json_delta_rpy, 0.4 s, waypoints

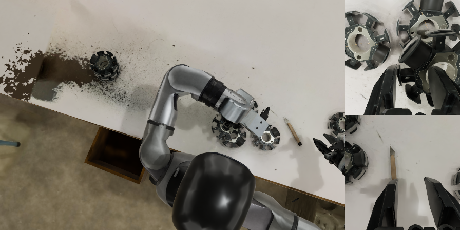R 273 -273 85, 48 51 -71, 73 -69 -1, 29. L 210 -15 67, -5 -12 -99, -98 21 3, 32. Camera 19 85 818, 16 9 -98, 45 -89 -1

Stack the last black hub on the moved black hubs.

{"right": {"position": {"x": -0.1, "y": -0.1, "z": -0.2}, "rotation": {"roll": 0.0, "pitch": 0.1, "yaw": 0.1}, "grip": 0.37}, "left": {"position": {"x": -3.5, "y": -40.9, "z": -19.0}, "rotation": {"roll": -0.9, "pitch": -0.2, "yaw": -2.5}, "grip": 0.00}}
